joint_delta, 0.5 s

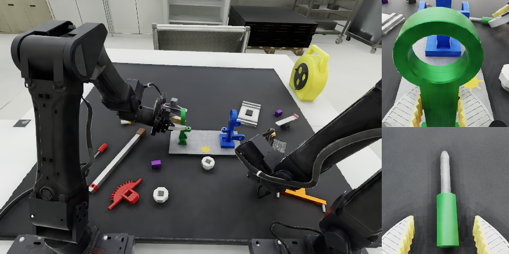R joints 42 87 13 8 40 56, 239 -207 20, 67 -28 -69, -40 -91 -1, 42. L joints -4 121 58 -2 72 62, 356 63 90, 3 -96 -28, -100 -3 1, 22. Camera -155 38 522, 76 -1 -65, 2 -100 4

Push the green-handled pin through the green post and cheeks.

R478526501526478466501 L500500500500500500478
